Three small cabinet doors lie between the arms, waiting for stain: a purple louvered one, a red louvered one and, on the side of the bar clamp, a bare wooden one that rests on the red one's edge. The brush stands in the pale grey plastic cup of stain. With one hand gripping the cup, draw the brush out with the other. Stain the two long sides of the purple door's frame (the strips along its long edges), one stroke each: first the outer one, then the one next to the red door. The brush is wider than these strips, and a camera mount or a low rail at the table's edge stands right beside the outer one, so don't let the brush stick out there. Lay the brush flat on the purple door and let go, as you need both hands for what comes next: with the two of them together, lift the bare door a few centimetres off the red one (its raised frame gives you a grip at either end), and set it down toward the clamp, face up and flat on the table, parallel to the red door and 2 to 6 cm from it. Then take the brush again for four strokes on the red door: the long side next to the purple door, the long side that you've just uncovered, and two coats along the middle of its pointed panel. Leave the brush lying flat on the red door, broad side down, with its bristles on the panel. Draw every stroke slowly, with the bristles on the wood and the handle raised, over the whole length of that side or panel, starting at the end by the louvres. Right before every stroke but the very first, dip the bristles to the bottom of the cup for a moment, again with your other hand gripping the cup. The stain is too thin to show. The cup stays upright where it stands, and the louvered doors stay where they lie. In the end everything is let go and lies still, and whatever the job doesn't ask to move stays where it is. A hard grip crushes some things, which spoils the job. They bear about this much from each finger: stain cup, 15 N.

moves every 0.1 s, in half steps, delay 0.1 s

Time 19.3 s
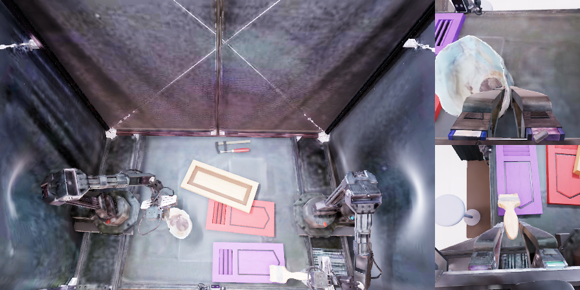C565 R587779238438578505503496600027 L447788292522577440598485515005

R540500502
R527500500
R523500498
R523500498
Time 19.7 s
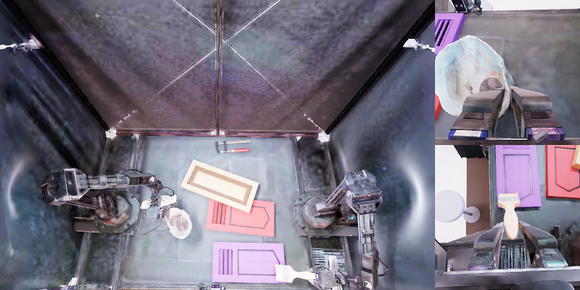C565 R593779238439579505502496600027 L447788292522577440598485515005

R523500498
R521500497
R516500497
R514498495501502499490
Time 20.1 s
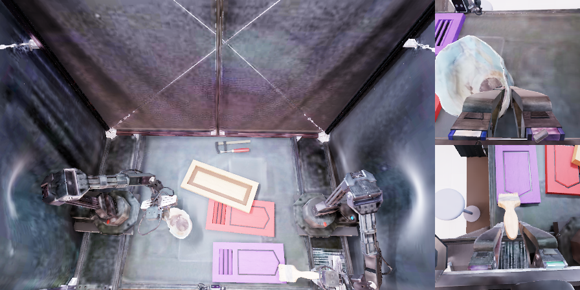C565 R597779239439579505502496600027 L447788292522577440598485515005

R516500497
R516500497
R510500496
R504500496
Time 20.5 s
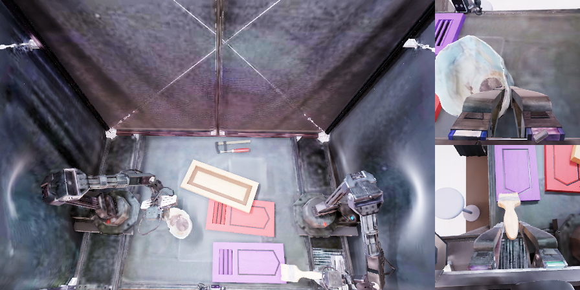C565 R599779238439579505503495600027 L447788292522577440598485515005

R502500496
R502500496
hold
hold
hold
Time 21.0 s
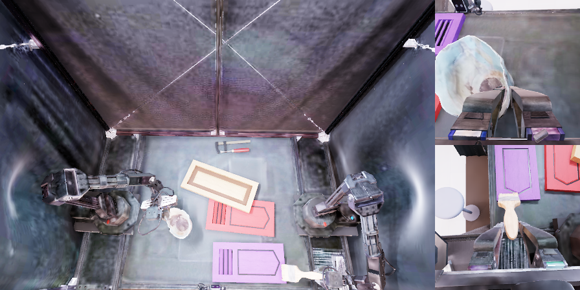C565 R599779238439579506503495600027 L447788292522577440598485515005

hold
hold
R501480501499502501490
R501458501497506503490
R480432499497514500490
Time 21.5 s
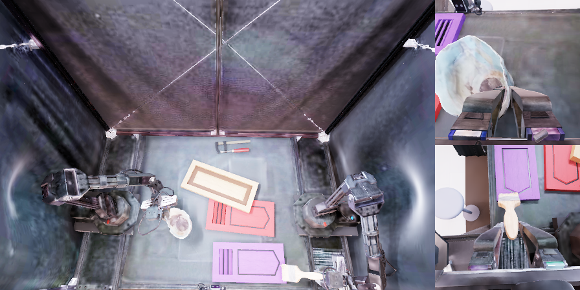C565 R599776238439579507505495600027 L447788292522577440598485515005

R459418496499520496490
R435430499501522489490
R420448504502522485490
R425462506502520485490
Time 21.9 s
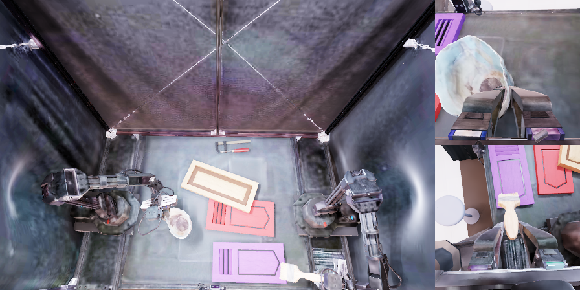C565 R591765237445582514516493599027 L447788292522577440598485515005

R424464508502516485490
R424466511502512485490
R421468514501512483490
R422470518499510484490
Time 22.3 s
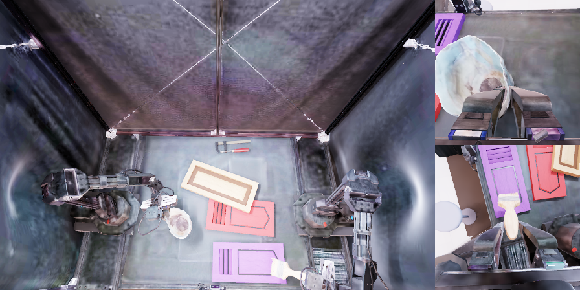C565 R578760239455587520523490597027 L447788292522577440598485515005

R424470523496508487490
R422468524495506486490
R448478517496504490490
R448478520495502491490
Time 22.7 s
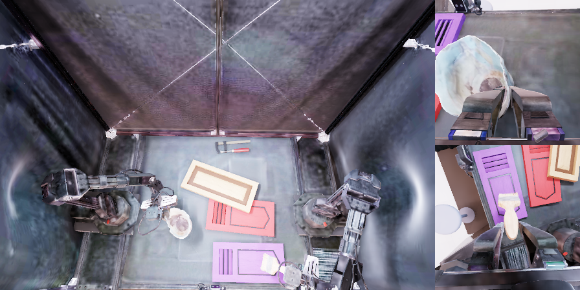C565 R566756243463590521526488596027 L447788292522577440598485515005

R443476524493498493490
R426472534492500491490
R448478525493502495490
R448478525492498497490
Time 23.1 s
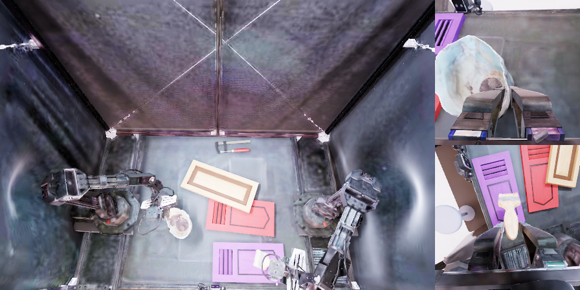C565 R555752248469593519526489596027 L447788292522577440598485515005

R445476528492490497490
R430472541489492497490
R449478530492498500490
R450478531491494502490
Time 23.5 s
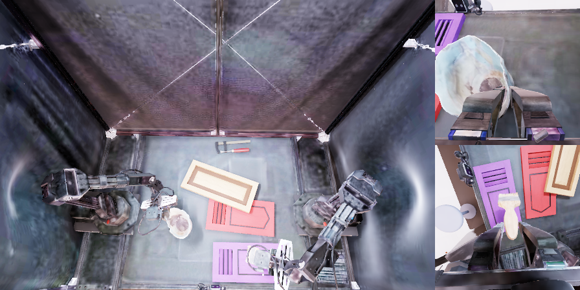C565 R548749253471595514521492597027 L447788292522577440598485515005

R446478532490486501490
R431474546489486502490
R451478535490494504490
R453480534491490508490
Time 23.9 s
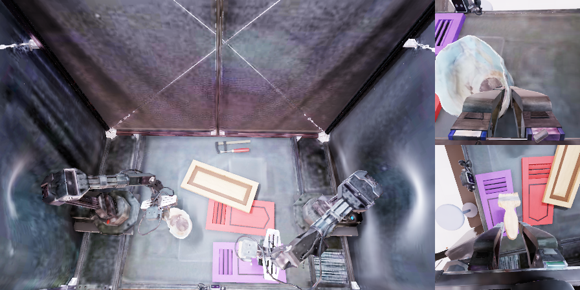C565 R539747259471596508514496599027 L447788292522577440598485515005

R447478537491482511490
R436474549489482512490
R432472556491482514490
R432474556492478518490
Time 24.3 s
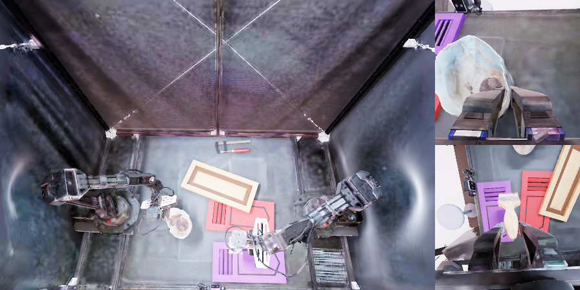C565 R530745266468595501504500600027 L447788292522577440598485515005

R436476549493480519490
R434480546496484520490
R429482544497484521490
R435482542498486518490
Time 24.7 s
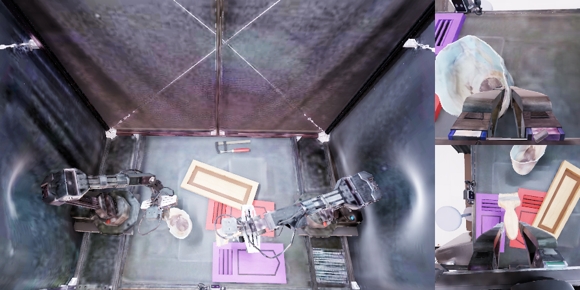C565 R517743276459591494489501599027 L447788292522577440598485515005

R431484540498492518490
R425484540499496517490
R430488536499498514490
R429486534498502513490
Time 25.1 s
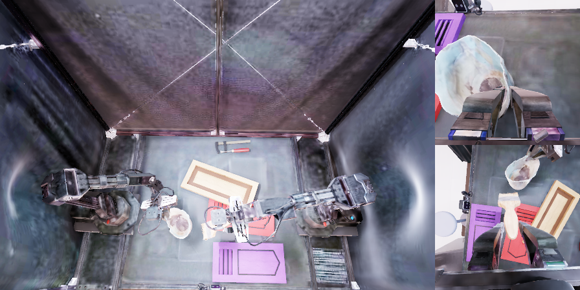C565 R507743282454588493485500599027 L447788292522577440598485515005

R423488534498506510490
R423488531500506508490
R426500531498506507490
R428514527500506506490
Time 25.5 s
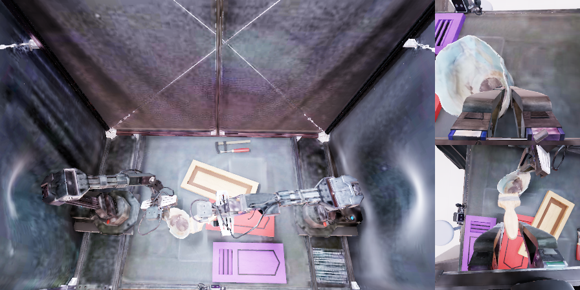C565 R493744288451587494488500599027 L447788292522577440598485515005

R436516525500506506490
R445528517500504506490
R450538513500504506490
R460532509
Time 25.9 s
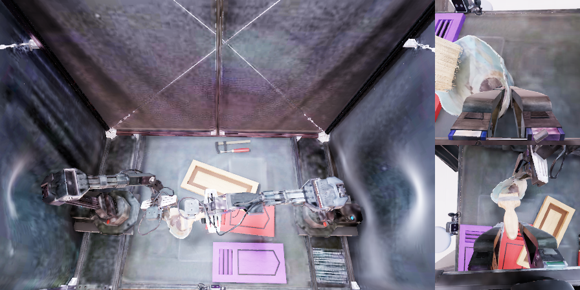C565 R485751290452588496491500600027 L447788292522577440598485515005

R461536508498502504490
R460540506
R465534509
R460514506498502510490
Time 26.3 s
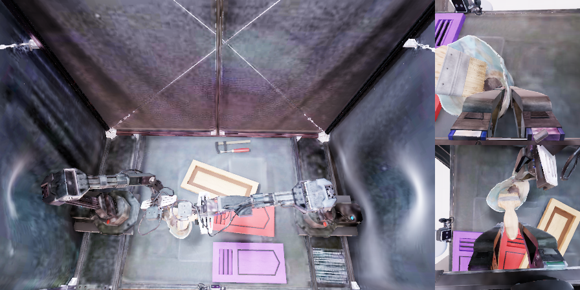C565 R479762291453588496491500600027 L447788292522577440598485515005

R453502504499500511490
R447484504499500514490
R446472505499500517490
R467472505498500510490
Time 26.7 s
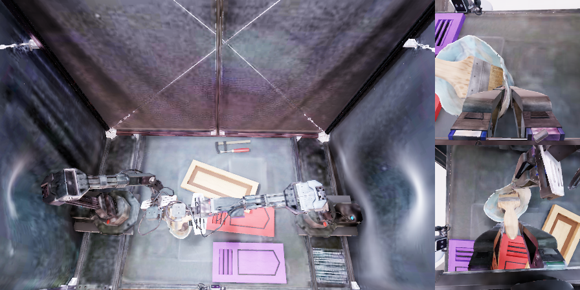C565 R471767290450587496492500600027 L447789292521577440598485515005

R487480504499500501490
R503490503500500494490
R508492500500498492490
R507498499501498489490
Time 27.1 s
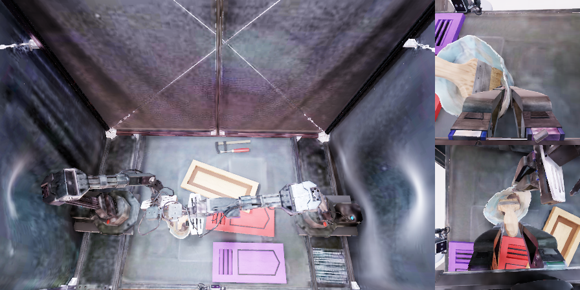C565 R470768290454589497492500600027 L447789292521577440598485515005

R503498497499498490490
R500502497500498494490
R496498498500498497490
R495494497
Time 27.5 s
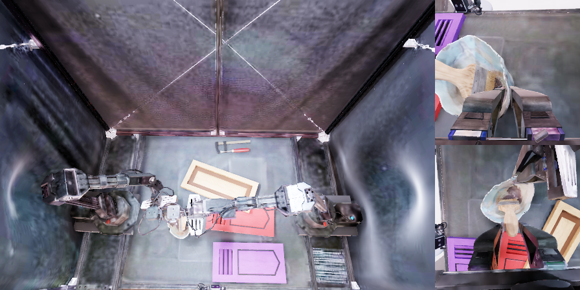C565 R472773290463593497492500600027 L447789292521577440598485515005

R495488497
R495494497500498500490
R494496500
R496502501501498499490
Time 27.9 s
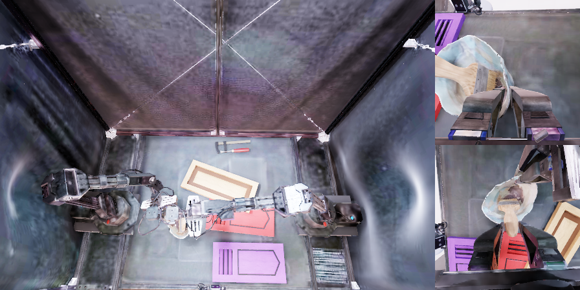C565 R471774289464593497491500600027 L447789292521577440598485515005

R496502504
R500502506
R500500506
R498500507
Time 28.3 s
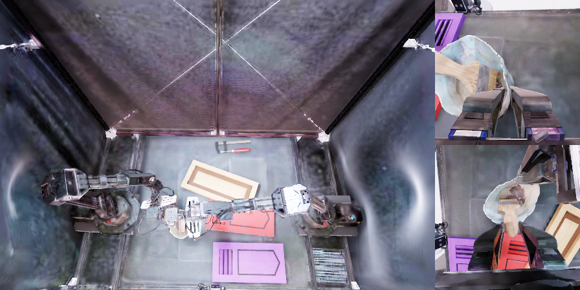C565 R471774288464593497490500600027 L447789292521577440598485515005

R501500507
R498500507
R498500507
R501500507
R501500507
R501500507
R501500507
R502500509
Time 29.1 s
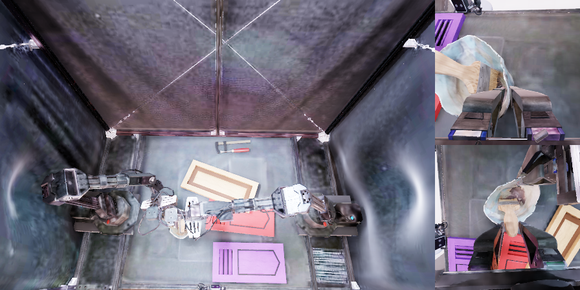C565 R471774288464593496490500599027 L447789292521577440598485515005

R504500507
R502500506
R501500507
R501498504
R502482506500500503490
R504464504500500508490
R504446504499500514490
R501428504499500520490
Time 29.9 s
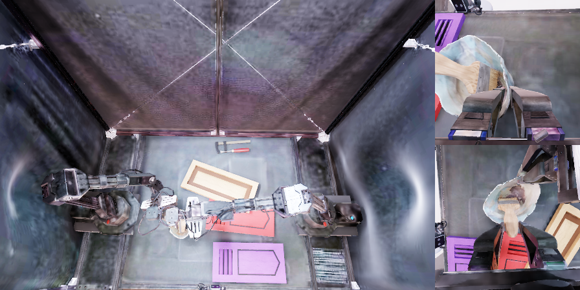C565 R472774289463593497489499599027 L447789292522577440598485515005

R513400502496500525490
R524378494495500531490
R542360490492500534490
R552352489494500535490
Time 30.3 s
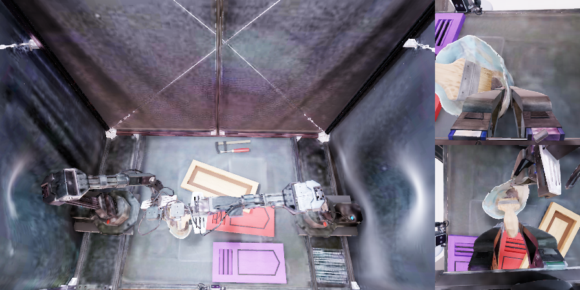C565 R475763292454589497490498600027 L447789292522577440598485515005

R571366472495504531490
R585382454499510525490
R583420434499510520490
R575454419501508516490
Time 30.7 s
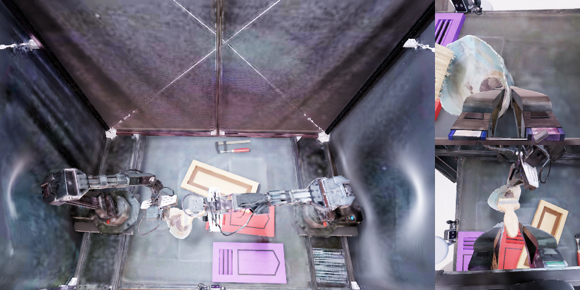C565 R489744289442581501498497600027 L447789292522577440598485515005

R569474425502508511490
R547476445501504510490
R550480450501502513490
R558486451499504514490
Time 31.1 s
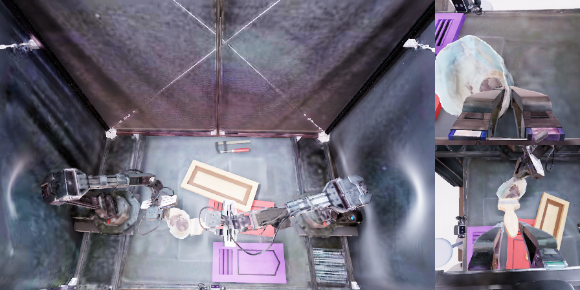C565 R499744281439579506504495600027 L447789292522577440598485515005

R567486440499504517490
R548484449498500513490
R548492455498496515490
R558500459496498517490
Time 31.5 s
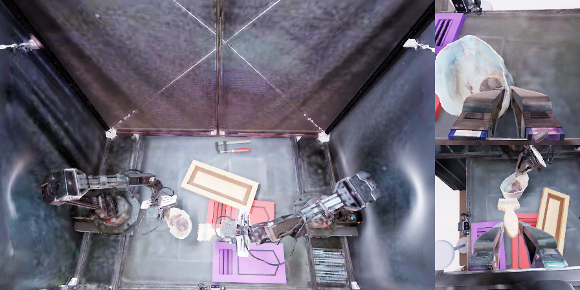C565 R509744275435575509507494600027 L447789292522577440598485515005

R561500457496496517490
R558518457495492515490
R553536466495492515490
R540536473495494512490
